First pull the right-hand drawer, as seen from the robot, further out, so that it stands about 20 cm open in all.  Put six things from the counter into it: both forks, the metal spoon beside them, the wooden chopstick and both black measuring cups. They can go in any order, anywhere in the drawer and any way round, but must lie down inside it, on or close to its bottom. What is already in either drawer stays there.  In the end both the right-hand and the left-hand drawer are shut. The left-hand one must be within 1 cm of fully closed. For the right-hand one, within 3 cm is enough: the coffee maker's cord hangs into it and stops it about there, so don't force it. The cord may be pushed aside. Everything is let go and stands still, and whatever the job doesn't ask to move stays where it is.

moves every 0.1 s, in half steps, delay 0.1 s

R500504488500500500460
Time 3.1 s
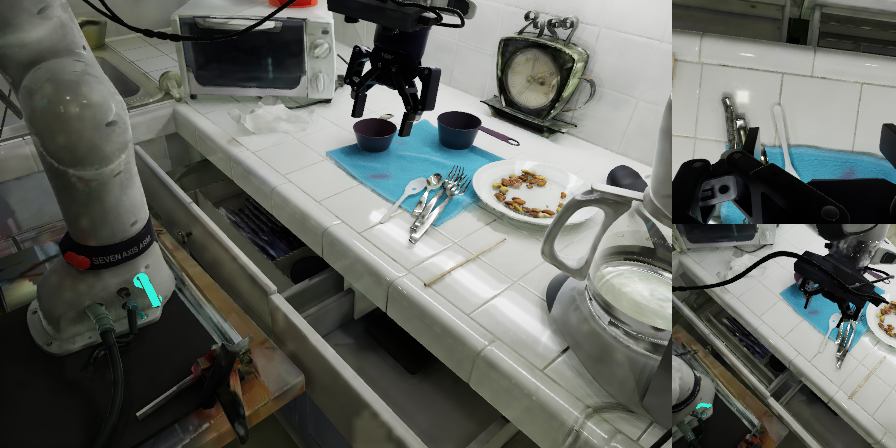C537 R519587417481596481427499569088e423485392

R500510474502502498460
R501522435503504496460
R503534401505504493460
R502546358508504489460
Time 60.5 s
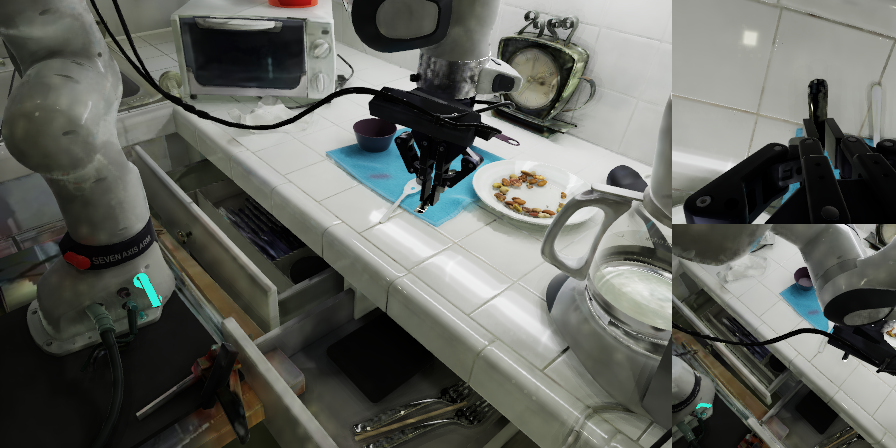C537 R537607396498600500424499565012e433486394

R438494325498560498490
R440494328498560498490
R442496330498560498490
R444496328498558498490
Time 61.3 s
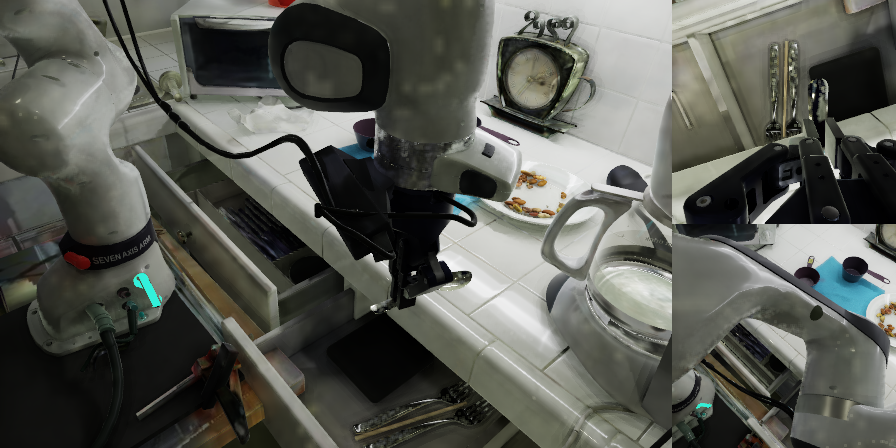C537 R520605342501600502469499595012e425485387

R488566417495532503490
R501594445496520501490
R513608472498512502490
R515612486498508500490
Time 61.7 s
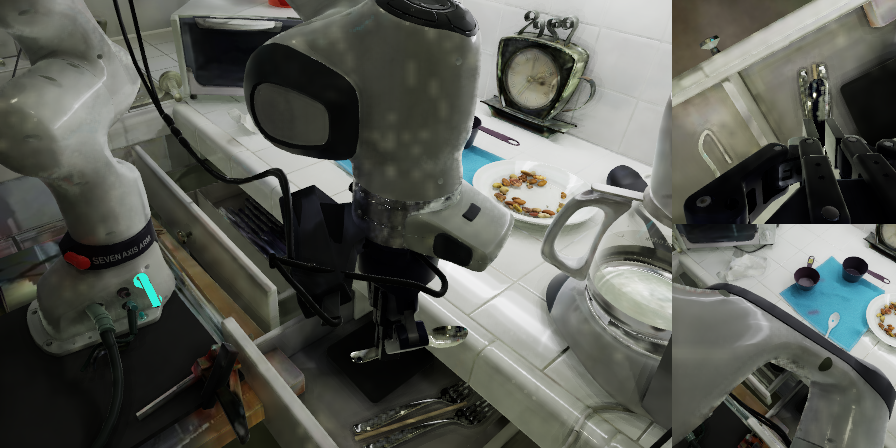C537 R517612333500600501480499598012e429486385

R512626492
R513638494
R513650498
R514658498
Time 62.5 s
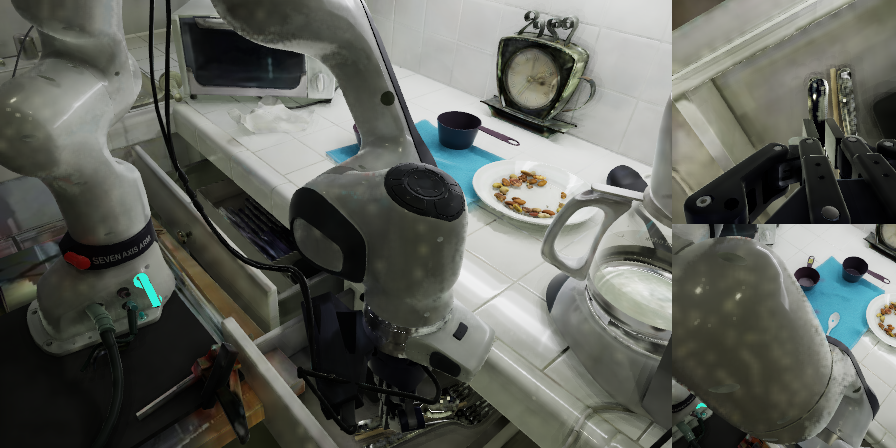C537 R523649336498600501476499597012e462498383

R573588498498484498490
R554582493498490498490
R532570489
R518560487
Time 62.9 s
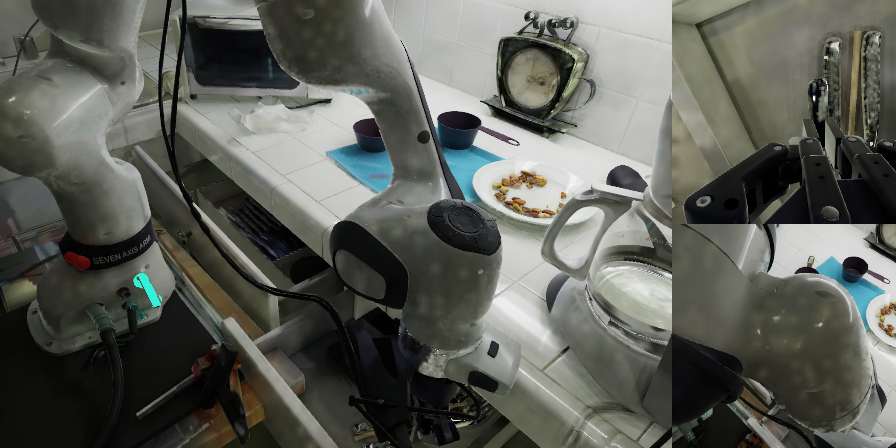C537 R531660337498600500468499595012e472506382

R512544490
R510530491
R509520493501502496514
R509516495501502494512
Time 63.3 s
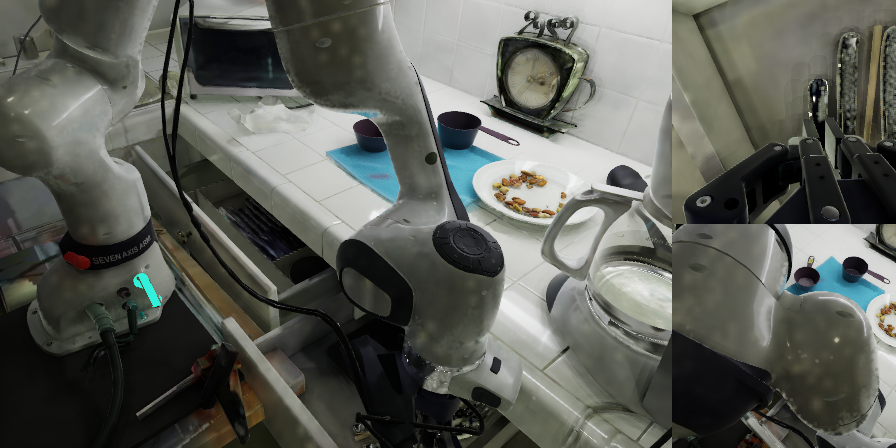C537 R532663336497600500467499595012e475509381

R507514497501502494512
R505514497501504496505
R505514497
R504514499
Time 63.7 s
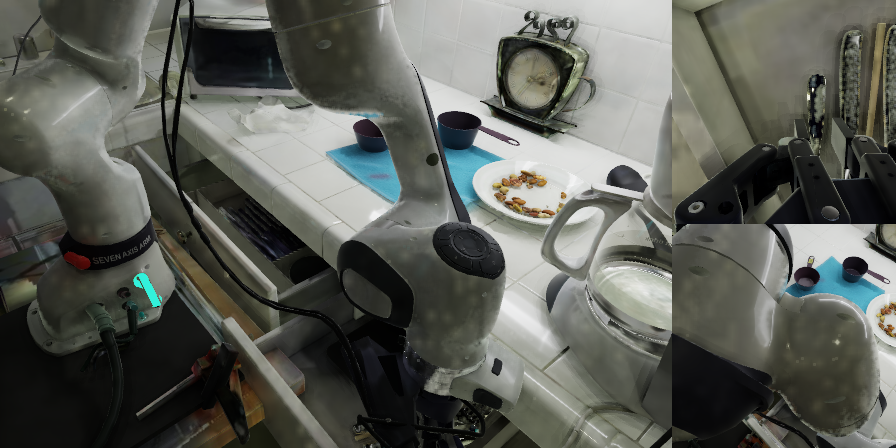C537 R532663336498600500467499594024e475510380

R504514499
R502514498
R502514498
R502514498
R502514498
R502514498
R504514499
R502512498
R502508498
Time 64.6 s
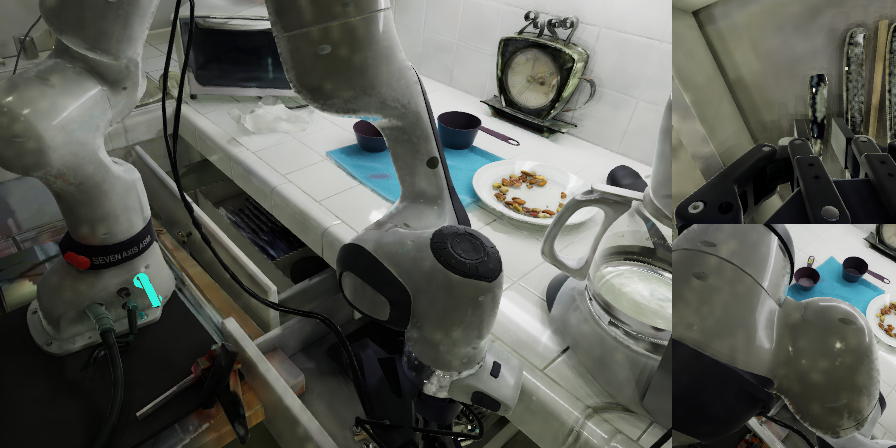C537 R532665336499600500469500595024e476510380

R502504498
hold
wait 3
R500486500
R500472502
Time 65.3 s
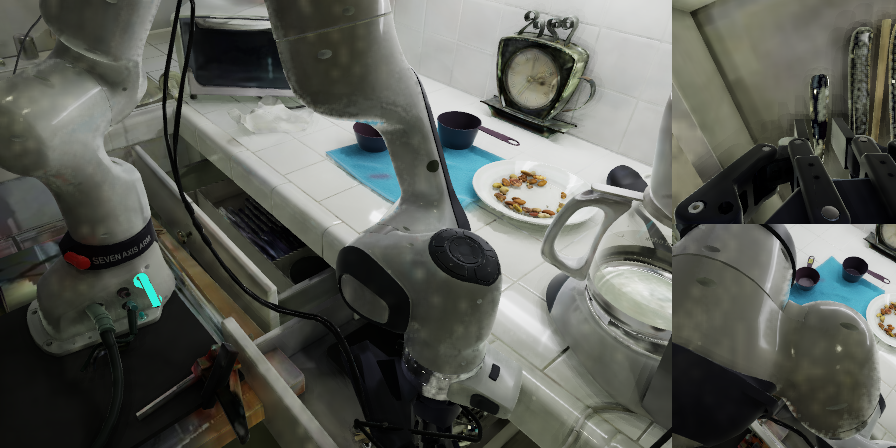C537 R533665336499600500469500595024e475509380

R493430503
R487390504
R475352506
R459330513
R450340522
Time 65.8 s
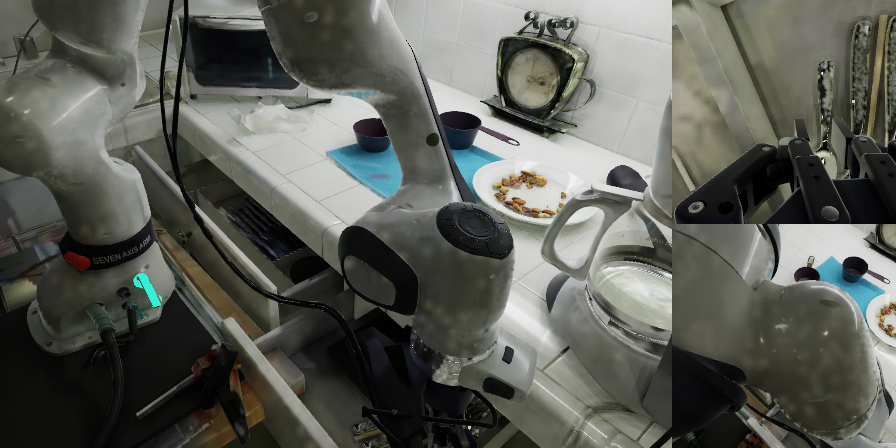C537 R535653333501600499468501595024e470505381

R445360527
R449392528
R455418525501500504500
R462414522501496504500
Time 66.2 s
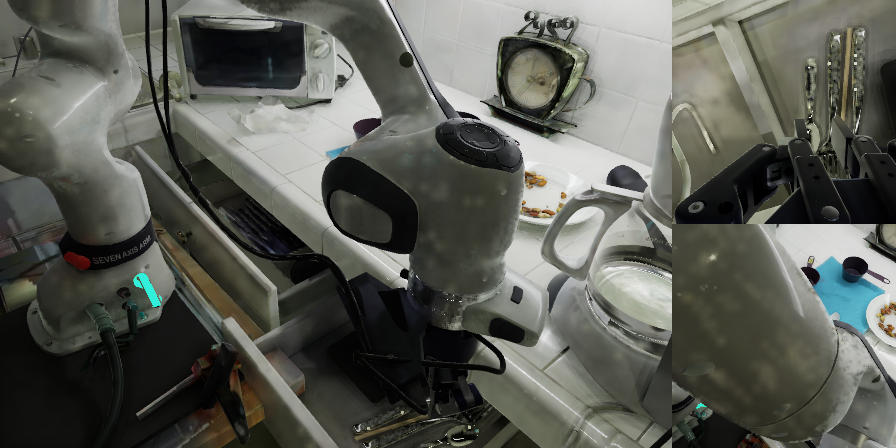C537 R532632334502600500467501594024e454493384

R466398521501492506500
R471370529501488506500
R473348538501484504500
R478362571501482504521
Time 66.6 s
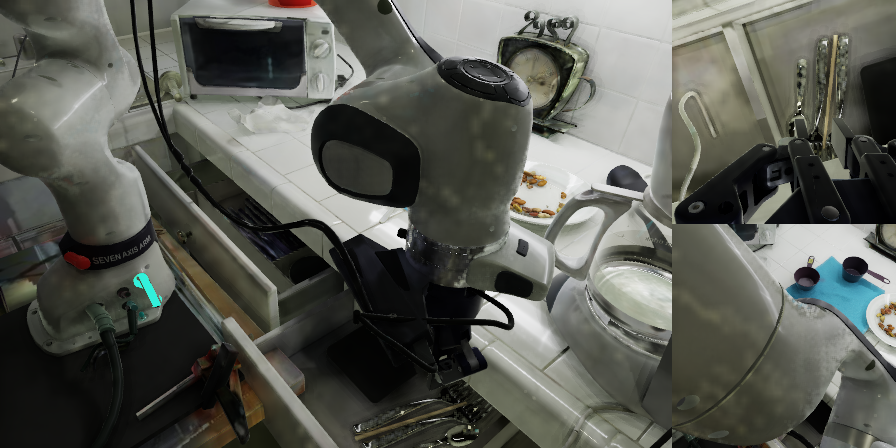C537 R531617336501600500460501592024e442489385

R477386602500480502521
R478430644499478504519
R474466678499478504510
R470490698499478506500
